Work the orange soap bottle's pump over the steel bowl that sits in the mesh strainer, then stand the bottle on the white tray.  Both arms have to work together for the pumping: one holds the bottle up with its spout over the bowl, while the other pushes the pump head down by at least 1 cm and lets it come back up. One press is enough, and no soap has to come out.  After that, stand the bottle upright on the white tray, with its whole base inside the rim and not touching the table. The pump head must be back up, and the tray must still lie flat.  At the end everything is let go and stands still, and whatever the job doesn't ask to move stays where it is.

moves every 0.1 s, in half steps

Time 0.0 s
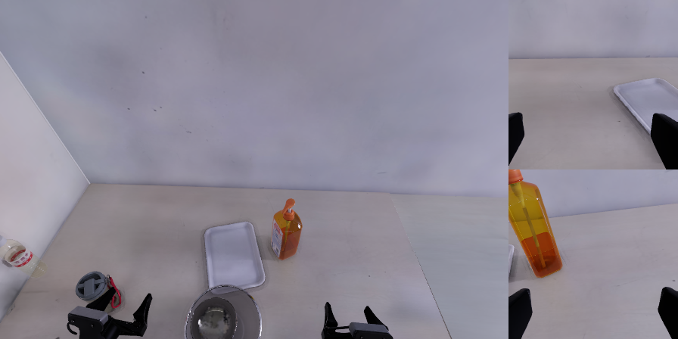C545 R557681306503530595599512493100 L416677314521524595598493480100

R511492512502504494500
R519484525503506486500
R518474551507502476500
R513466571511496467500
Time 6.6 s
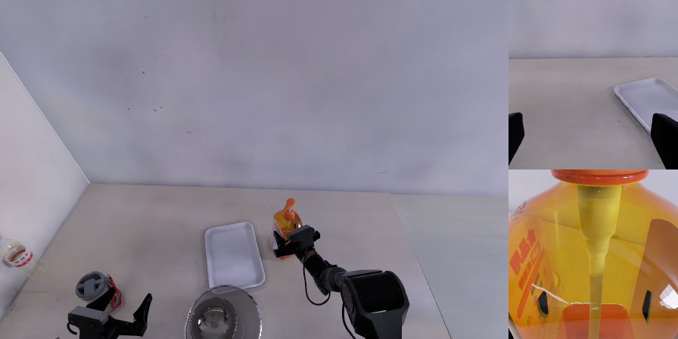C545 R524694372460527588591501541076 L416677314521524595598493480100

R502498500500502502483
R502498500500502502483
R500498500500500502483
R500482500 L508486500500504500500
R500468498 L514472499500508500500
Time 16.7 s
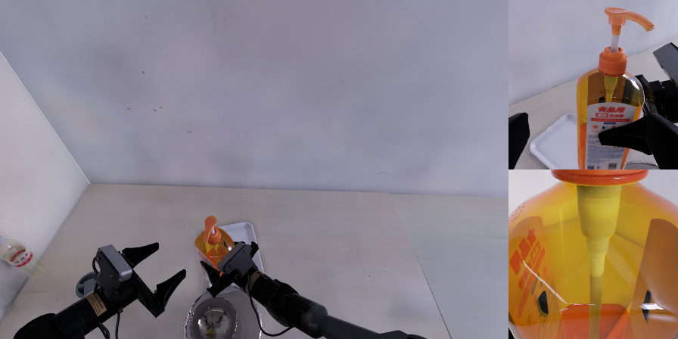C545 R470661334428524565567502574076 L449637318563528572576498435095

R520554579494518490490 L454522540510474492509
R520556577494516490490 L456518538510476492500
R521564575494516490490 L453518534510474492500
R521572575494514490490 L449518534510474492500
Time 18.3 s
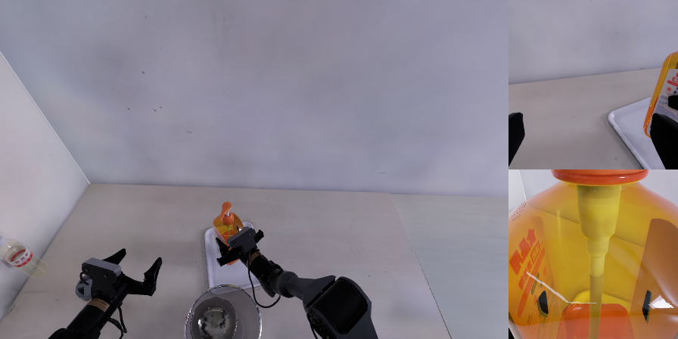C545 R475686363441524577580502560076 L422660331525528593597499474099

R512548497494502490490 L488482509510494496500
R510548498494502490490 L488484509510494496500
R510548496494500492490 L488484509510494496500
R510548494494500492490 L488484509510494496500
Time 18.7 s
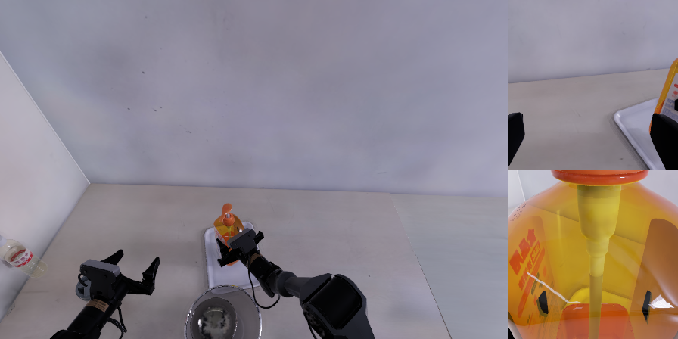C545 R475689364441524577580502560076 L420662331522527594598499478099

R510542494494500490490 L494480506510496496500
R512538493494500490490 L496478506508498496500
R512536493494500490490 L498476506508498498500
R512536493494500490490 L500476506508498498500
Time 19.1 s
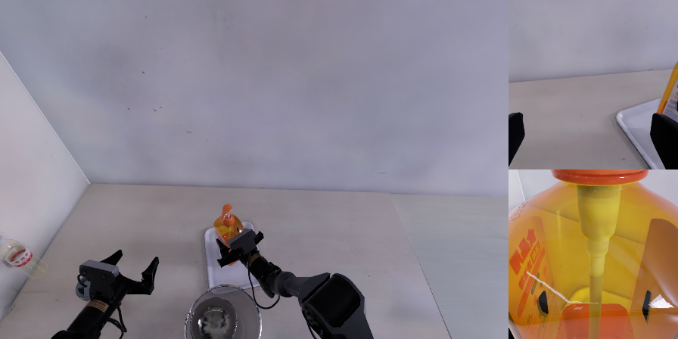C545 R475690364441524577580502560076 L419662331521527594598499479099

R512536493492500490490 L500476506508498498500
R512534493494500490490 L500478506508500498500
R510528494494500492490 L500480504508500498500
R506520494496500494490 L500488502
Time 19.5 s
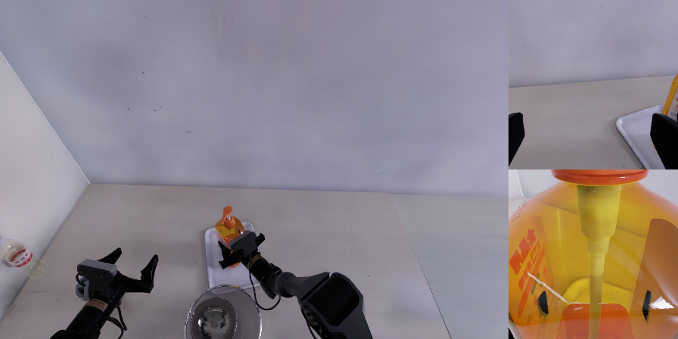C545 R476693363442527577580501560076 L419660332521524595598498479099

R502512496 L500494502
R500504498
R500504498
R500504498
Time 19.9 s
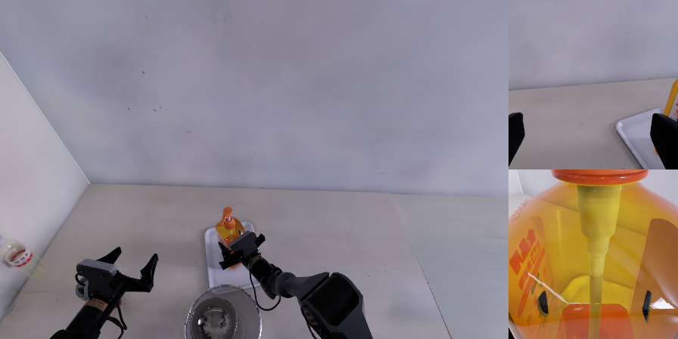C545 R476693363442528577580501560076 L419659332521523595598498479099

R500504498
R500504498
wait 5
R500502498498500500525
R502502498500500500525
R502504500498500500518
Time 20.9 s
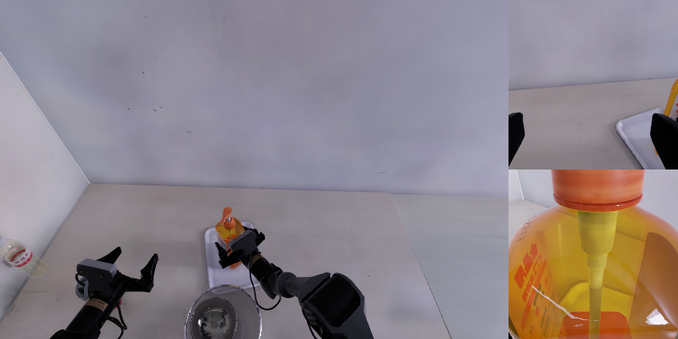C545 R476691363442525577580501560097 L419659332521523595598498479099

R502518498494500496500
R502522496494500494500
R502522496494500496500
R502518498
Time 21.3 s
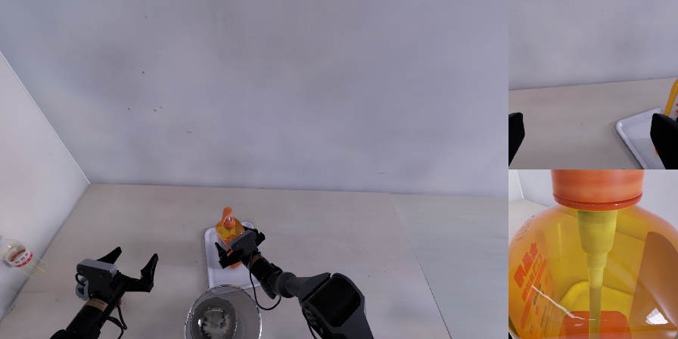C545 R476691363442525577580501560099 L419659332521523595598498479099

R513510485
R523504471
R538492450
R545478440
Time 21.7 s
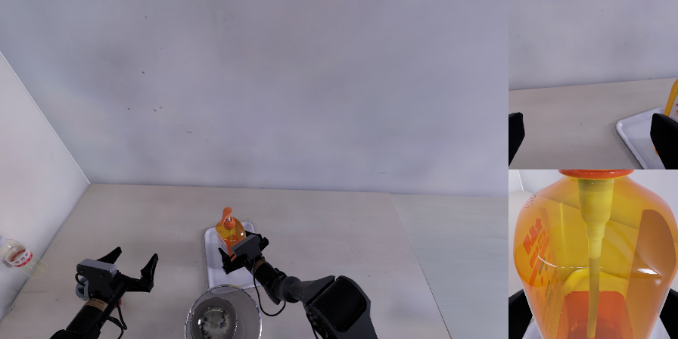C545 R480692358443529577580501560099 L419659332521523595598498479099

R547470440
R536474454
R528478461
R524482465
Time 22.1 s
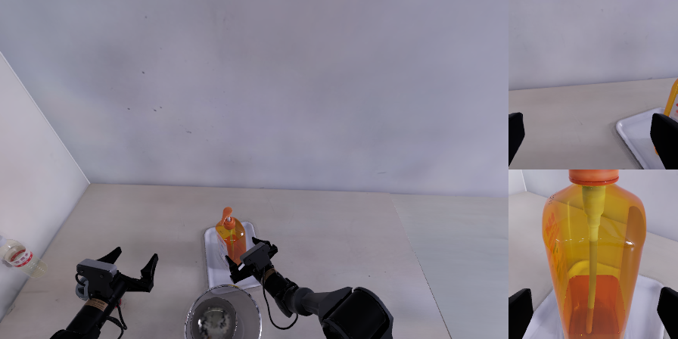C545 R486689351443529577580501560099 L419659332521523595598498479099

R523482469
R519484473
R515486477
R513488479
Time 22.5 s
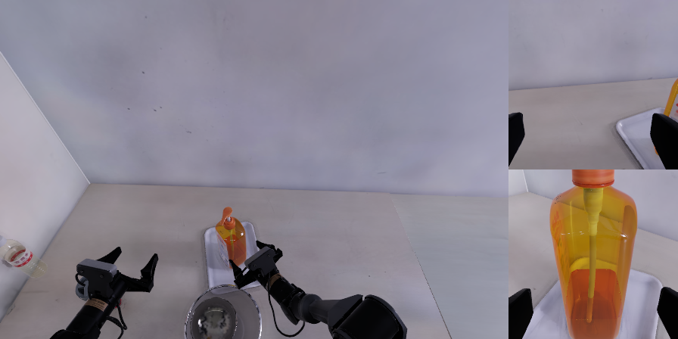C545 R489687347443528577580501560099 L419659332521523595598498479099

R513488481
R511490483
R511490483
R509490486
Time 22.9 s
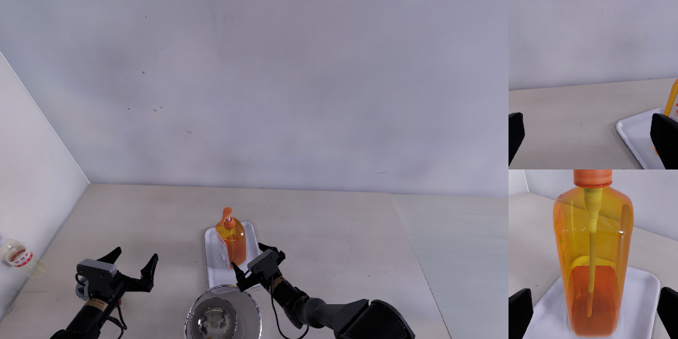C545 R491687345443528577580501560099 L419659332521523595598498479099

R508492490
R504492494
R502494496
R502494496
R502496496
R502496496
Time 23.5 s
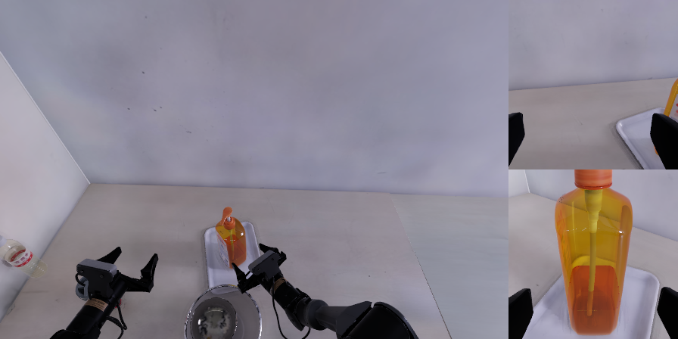C545 R492686344442528577580501560099 L419659332521523595598498479099

R502496496
R502496498
hold
hold
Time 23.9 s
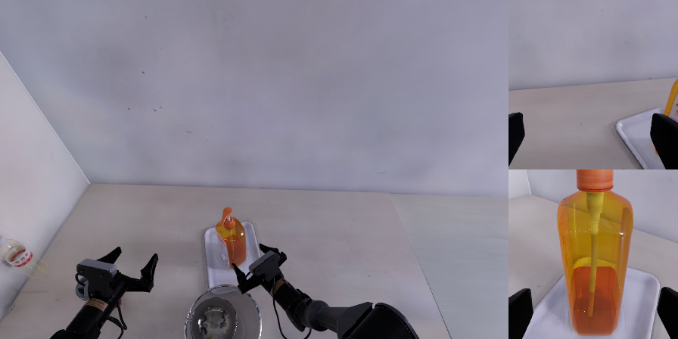C545 R492686343442527577580501560099 L419659332521523595598498479099

hold
hold
hold
hold
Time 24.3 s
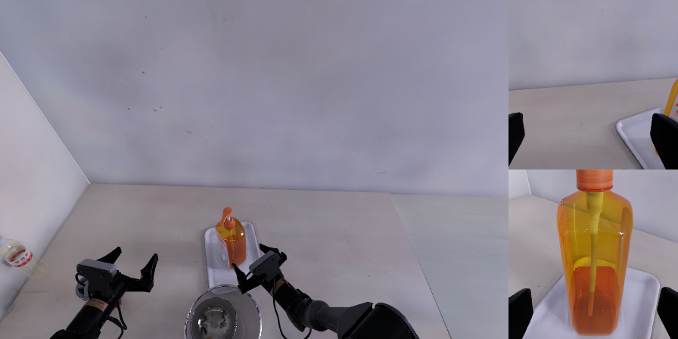C545 R492686343442527577580501560099 L419659332521523595598498479099

hold
hold
hold
hold
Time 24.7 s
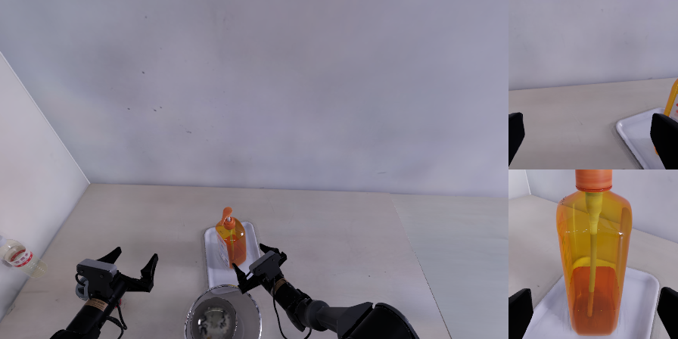C545 R492686343442527577580501560099 L419659332521523595598498479099

hold
hold
hold
hold
